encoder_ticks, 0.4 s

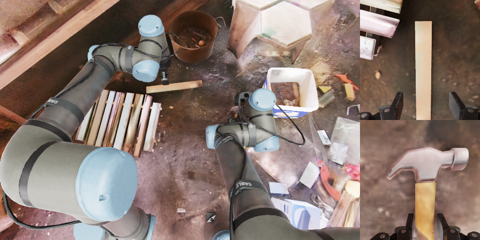R joints -79 -102 -127 -42 91 -1, 461 -274 22, 0 0 -100, 21 -98 0, 35. L joints -91 -115 -92 -64 88 -104, 627 87 116, 0 0 -100, 97 23 0, 66. Camera 210 -87 897, 27 10 -96, 14 -99 -7
1146,883,605,1570,3081,2034,35,1017,742,1006,1320,3053,867,66

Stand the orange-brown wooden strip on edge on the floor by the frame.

1146,883,604,1572,3081,2034,66,1016,735,1001,1331,3056,863,66
